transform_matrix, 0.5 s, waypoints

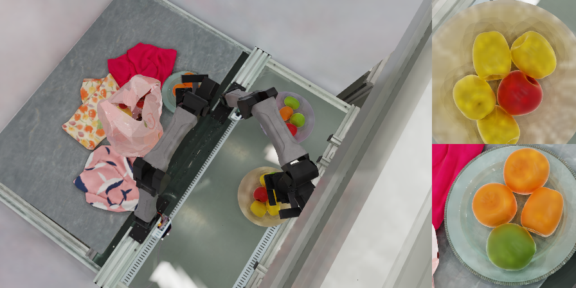R -88 150 129, -50 25 -83, 72 65 -24, 74. L 329 89 168, 9 -23 -97, -76 -64 8, 60. Camera 170 -58 1053, -10 16 -98, 84 55 0
right matrix: -0.480 0.721 -0.499 -0.088 0.719 0.650 0.247 0.150 0.502 -0.240 -0.831 0.129; gripper: 0.074
left matrix: 0.639 -0.764 0.091 0.329 -0.734 -0.640 -0.227 0.089 0.232 0.078 -0.970 0.168; gripper: 0.060

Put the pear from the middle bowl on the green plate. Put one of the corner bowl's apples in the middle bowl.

right matrix: -0.483 0.725 -0.491 -0.048 0.688 0.661 0.300 0.107 0.542 -0.192 -0.818 0.200
left matrix: 0.807 -0.590 0.032 0.302 -0.582 -0.803 -0.130 0.080 0.102 0.087 -0.991 0.146; gripper: 0.053
